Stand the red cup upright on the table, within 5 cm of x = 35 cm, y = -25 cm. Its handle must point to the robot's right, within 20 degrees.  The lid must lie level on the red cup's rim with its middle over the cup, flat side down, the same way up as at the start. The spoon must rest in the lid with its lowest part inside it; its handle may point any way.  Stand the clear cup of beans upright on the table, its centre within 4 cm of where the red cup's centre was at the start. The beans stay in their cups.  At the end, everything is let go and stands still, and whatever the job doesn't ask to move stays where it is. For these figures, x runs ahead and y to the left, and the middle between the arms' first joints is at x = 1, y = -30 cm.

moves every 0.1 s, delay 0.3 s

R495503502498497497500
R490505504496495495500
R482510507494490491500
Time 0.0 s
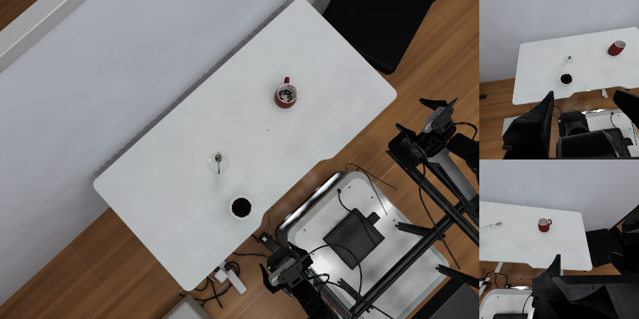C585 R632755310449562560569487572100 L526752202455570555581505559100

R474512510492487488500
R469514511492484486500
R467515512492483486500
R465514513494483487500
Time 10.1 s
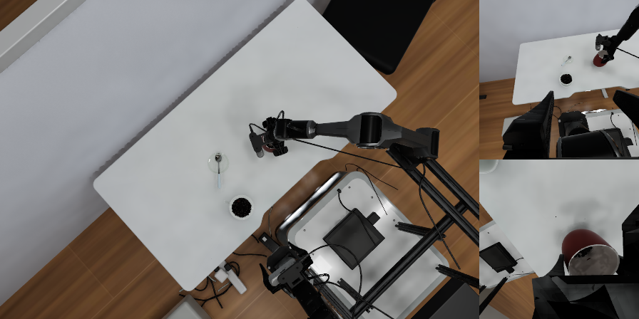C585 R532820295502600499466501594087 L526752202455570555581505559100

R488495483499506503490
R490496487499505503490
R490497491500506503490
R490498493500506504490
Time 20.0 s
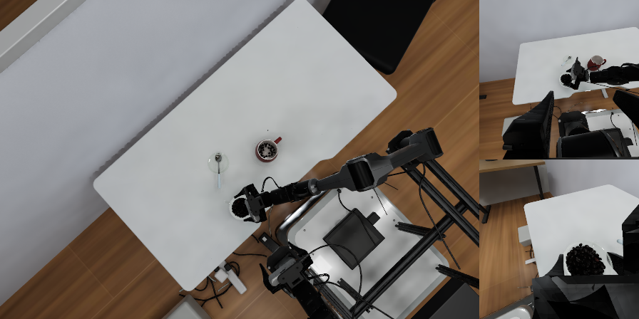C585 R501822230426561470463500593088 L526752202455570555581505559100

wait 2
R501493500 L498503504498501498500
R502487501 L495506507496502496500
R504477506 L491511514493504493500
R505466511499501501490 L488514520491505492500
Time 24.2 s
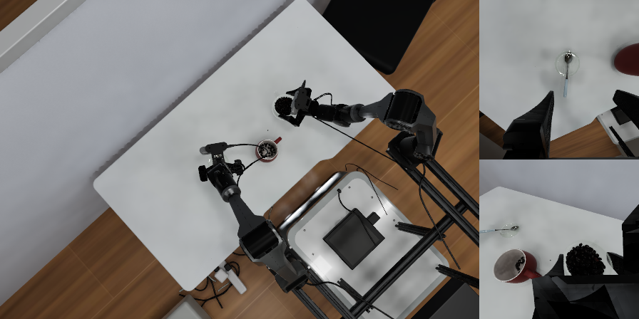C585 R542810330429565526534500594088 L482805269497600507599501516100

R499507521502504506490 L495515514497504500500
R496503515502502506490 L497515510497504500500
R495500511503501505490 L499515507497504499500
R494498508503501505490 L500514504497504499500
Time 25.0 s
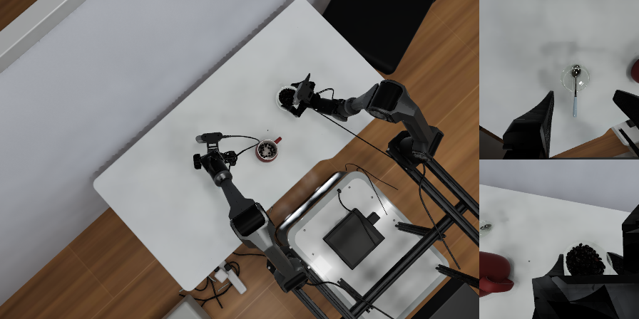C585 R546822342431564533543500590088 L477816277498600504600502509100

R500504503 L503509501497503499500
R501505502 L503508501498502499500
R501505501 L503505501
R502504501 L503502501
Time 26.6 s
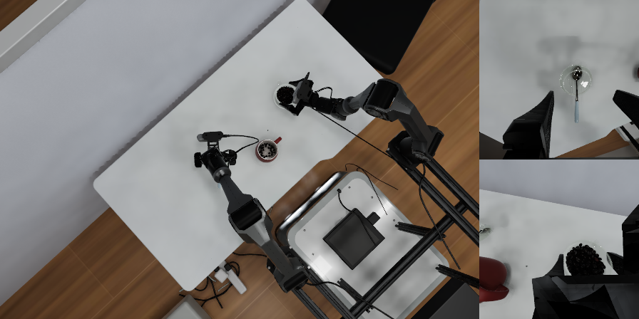C585 R545822344428560534543500590089 L477820278499600501600501507100

R513475494 L503529496
R514466493502500503500 L501528498
R509469496502500503500 L499520500
R506470497502500504500 L499515501
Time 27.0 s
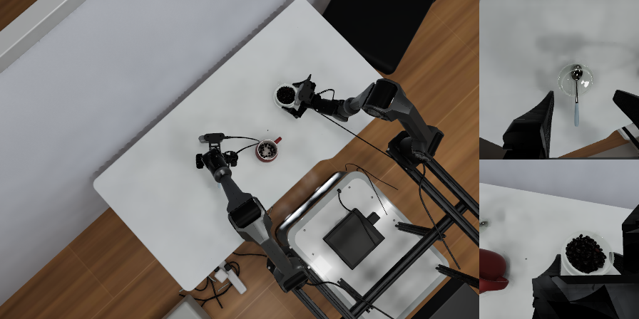C585 R549825342431564533543500590098 L478825276500600499600500506100

R504471497502500504500 L498511501
R505473496502500504500 L497509502
R504475496502500504500 L497507502
R502478498502500504500 L497505503
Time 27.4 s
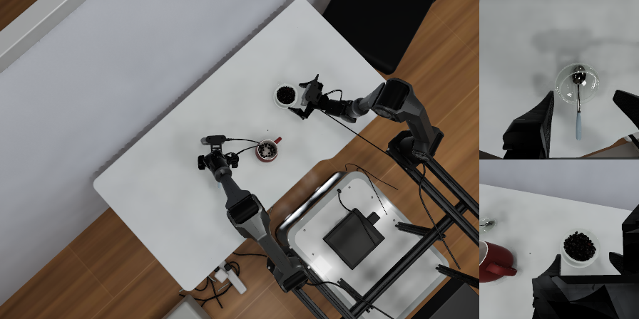C585 R554819340431565533544500590098 L479832276500600498600500505100

R500479499502500504500 L496504503
R500480499502500504500 L496504503
R500480499502500504500 L496504503
R500480499502500504500 L496504503
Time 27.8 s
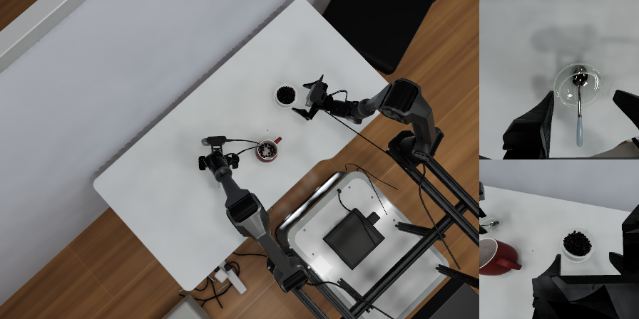C585 R557815338431565533544500590098 L480835275501600497600499505100

R500481499502500504500 L496504503
R498483500502500504500 L496502503
R497485501502500504500 L496501503
R495486502502500504500 L496500503
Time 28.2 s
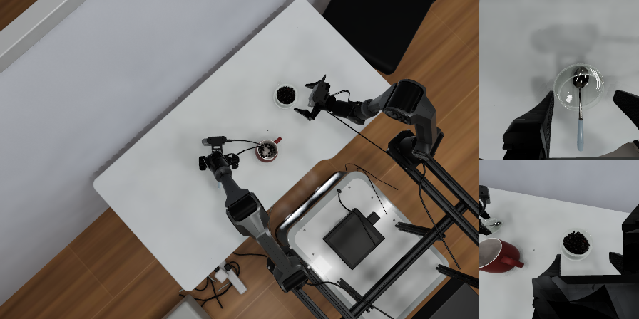C585 R559813337431565533544501590098 L480836275501600498600499505100

R495486502502500504500 L496500503
R495486501502500504500 L495499503
R495486501502500504500 L496500502
R496489501502500503500 L497500501
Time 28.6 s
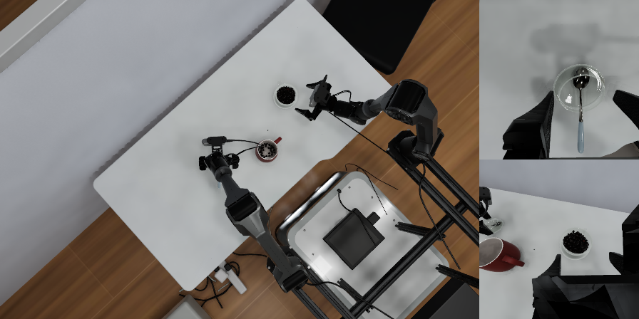C585 R559812337431565533544501590098 L480836275501600498600500505100

R497493500
R498496500
R499498499
R499499500
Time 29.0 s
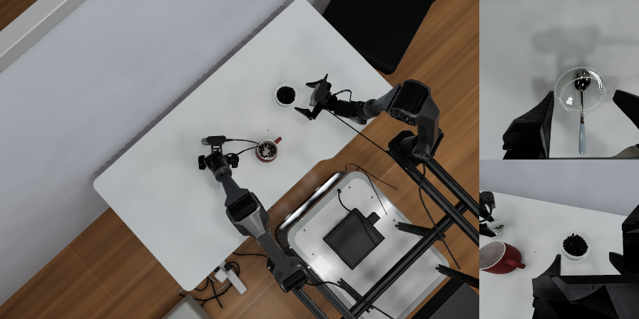C585 R558809337430563534544500590098 L479836276500600499600500505100

hold
hold
L500500500500500500460
L500500500500500500460
L500500500500500500460
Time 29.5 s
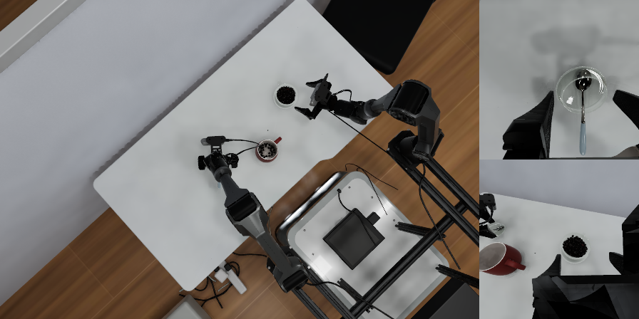C585 R558809338429562535544500590098 L479836276499600499600501506100

L501500500500500500460
L501500500500500500460
L501500500500499500460
L501494499
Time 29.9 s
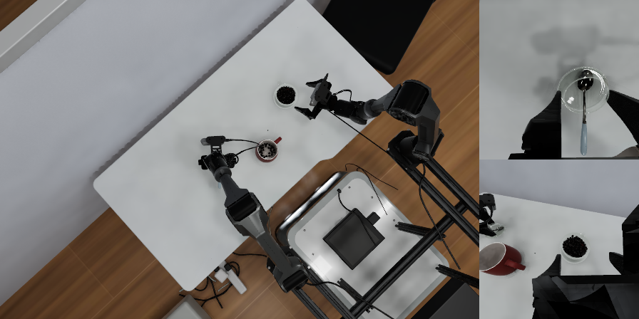C585 R558809338429562535545500590098 L479836276499600499600501506077

L501488499
L502476499500498500490
L504465499
L510459501500497500490
L517458501
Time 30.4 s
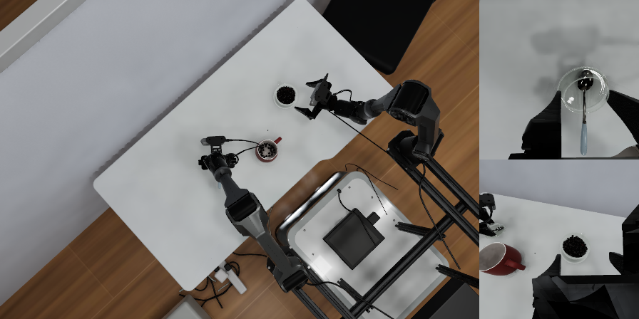C585 R558809338429562535545500590098 L478835276499600500600501506077

L526462502
L531465503
L535468503
L536470503
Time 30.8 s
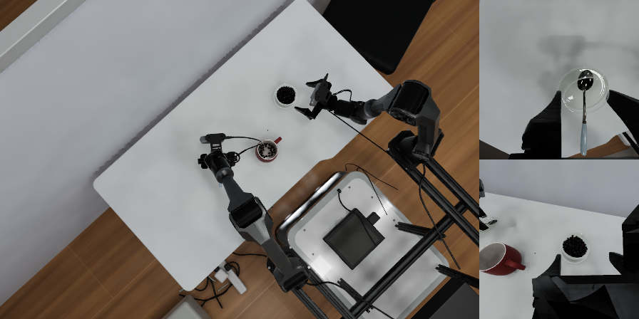C585 R558809338429562535545500590098 L480824277498600501600502508077

L537472503499500498490
L538474503
L540476503
L541478504499500499490
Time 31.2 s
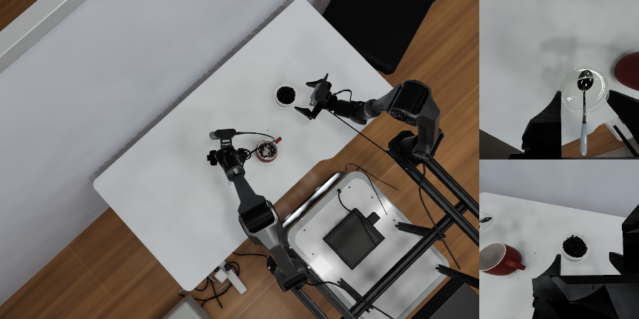C585 R558809338429562535545500590098 L490814280498600501600502508077

L543481504
L543483504498501499490
L542488503
L538491502
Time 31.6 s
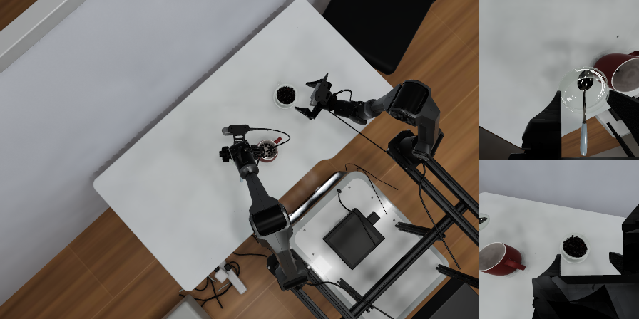C585 R558809338429562535544500590098 L501808282499600501600501507077

L530493501499500499490
L525496500
L521498500
L518499500499500500490
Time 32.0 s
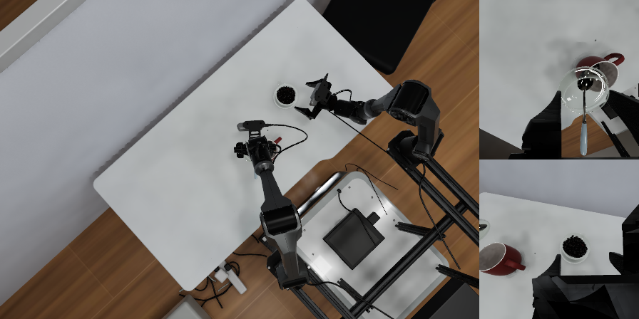C585 R558809338429562535544500590098 L514805285499600501600501505077

L516499499
L513500499
L510503498
L508506498
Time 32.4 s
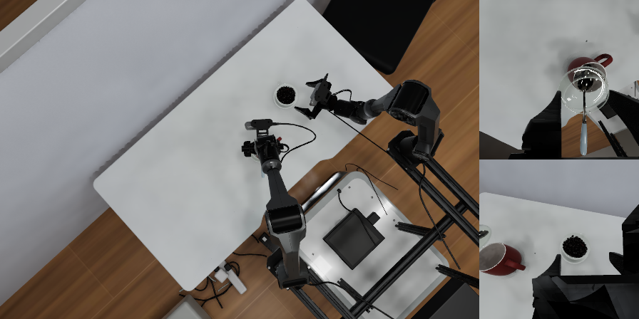C585 R558809338429562535544500590098 L520805286499600500600501505077

L507508498
L507509499
L506506498
L505504498
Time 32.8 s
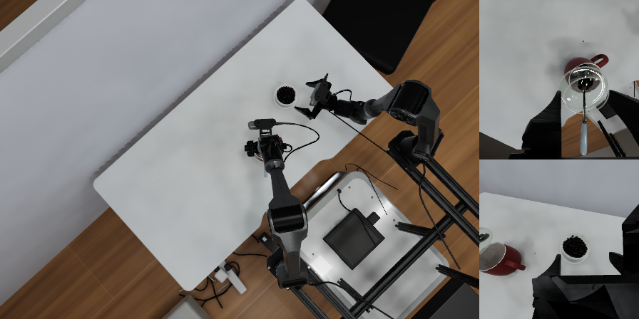C585 R558809338429562535544500590098 L522806286499600500600501505077

L504502498
L503501498
L504501498
L504501498
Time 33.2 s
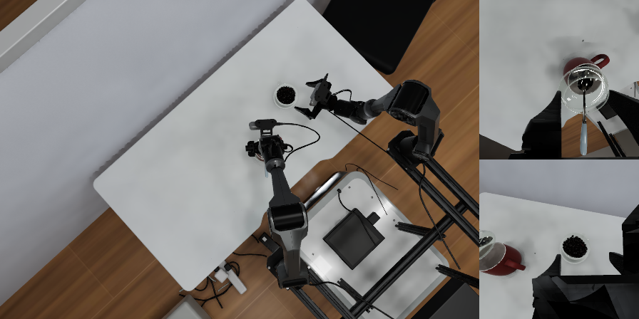C585 R558809338429562535544500590098 L523807286499600500600501505077

L503501499
hold
hold
hold
L505504502
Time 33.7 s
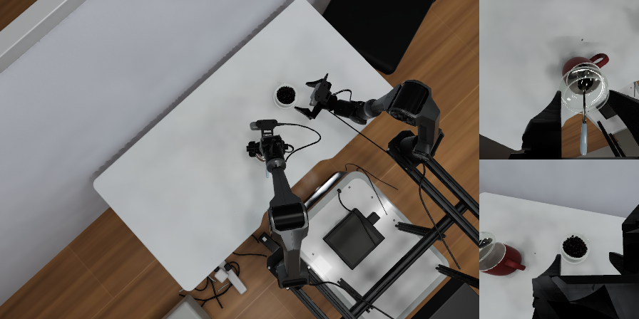C585 R558809338429562535544500590098 L524808286499600499600501505077

L509507505
L508506505
L506507506
L503506507
L502506507
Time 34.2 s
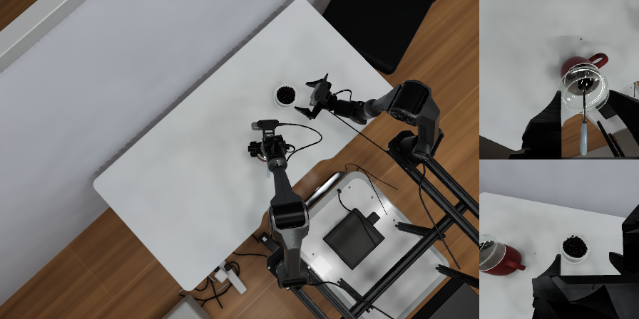C585 R558809338429562535544500590098 L526809286499600498600501505077

L502506507
L501503506
L500503506
L499504505
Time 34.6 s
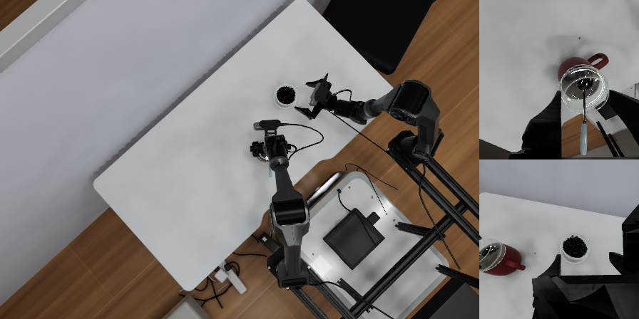C585 R558809338429562535544500590098 L527812286499600498600501505077

L499503505
L499501505
L499501504
L499501504
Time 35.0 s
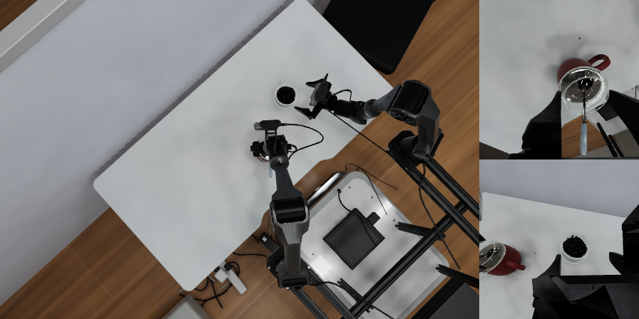C585 R558809338429562535544500590098 L527814287499600498600501505076

L499501504
L499501504
L499501502
hold
hold
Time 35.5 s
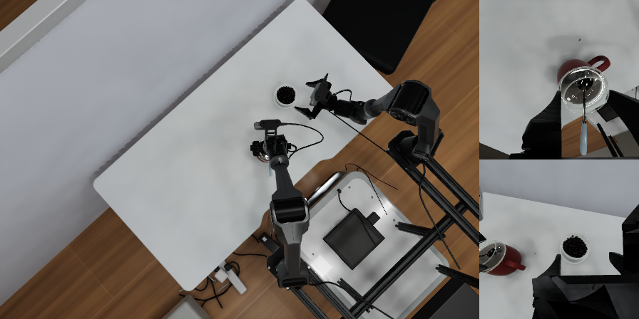C585 R558809338429562535544500590099 L527814287499600499600501505076

hold
L500500501500500499524
L500501501500500499524
L499500500500499500520
L499498499
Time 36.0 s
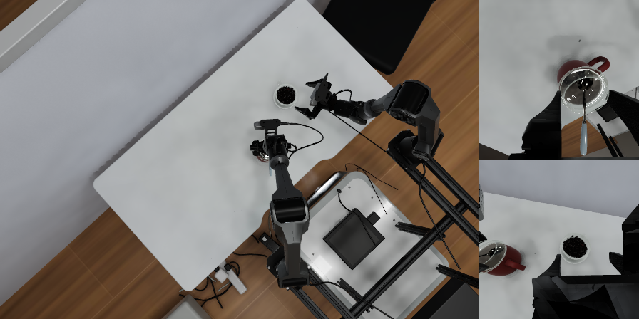C585 R558809338429562535544500590099 L527814288499600499600501505078

L499497499
L500497499
L500497500
L500491499
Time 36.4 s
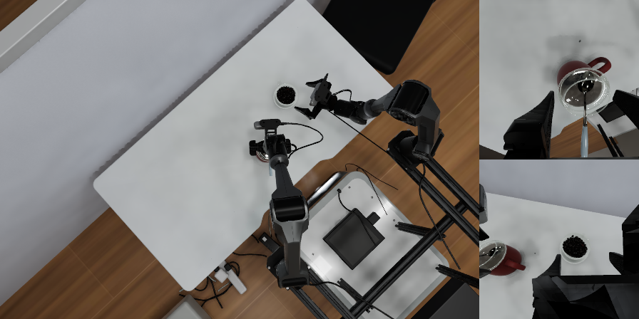C585 R558809338429562535544500590099 L527815288499600499600501505099

L500485499
L500475499
L500467498
L501462497
L501460498
L502466498
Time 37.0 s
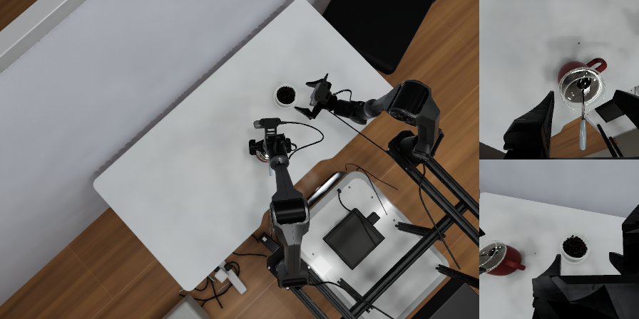C585 R558809338429562535544500590099 L527811288499600500600501505099

L503473498
L503484497
L504491497
L504495498
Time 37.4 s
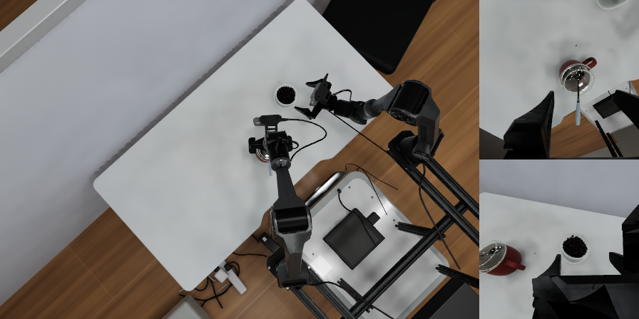C585 R558809338429562535544500590099 L526799289499600501600501506099

L504497499
L504497499
L504497499
L503497500
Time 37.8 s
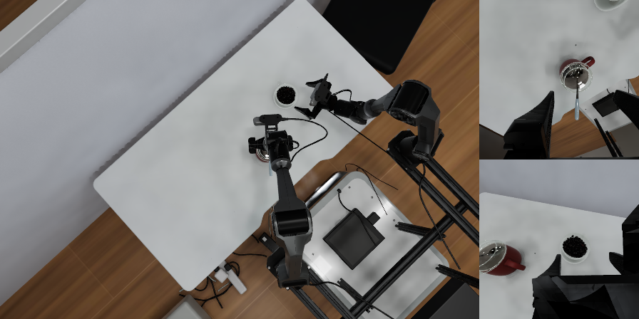C585 R558809338429562535544500590099 L526797288499600500600501506099

L503497500
L501498500
hold
hold
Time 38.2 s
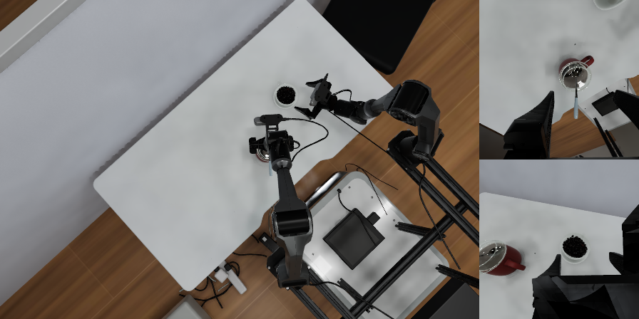C585 R558809338429562535544500590099 L527797288499600499600501506099

hold
hold
hold
hold
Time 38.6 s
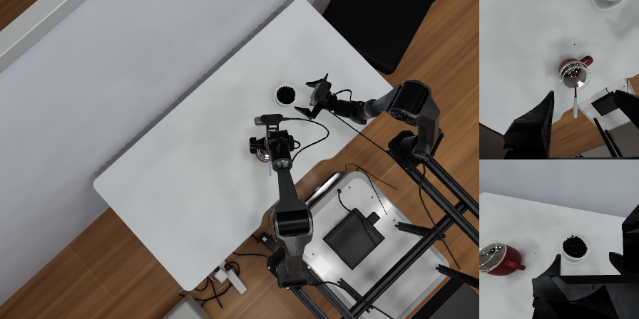C585 R558809338429562535544500590099 L527796288499600500600501506099

hold
hold
hold
hold
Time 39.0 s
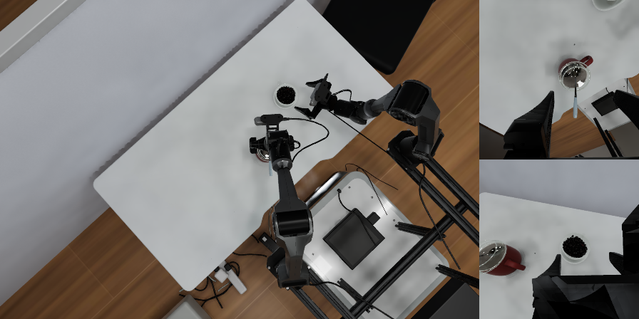C585 R558809338429562535544500590099 L527796288499600500600501506099

hold
hold
hold
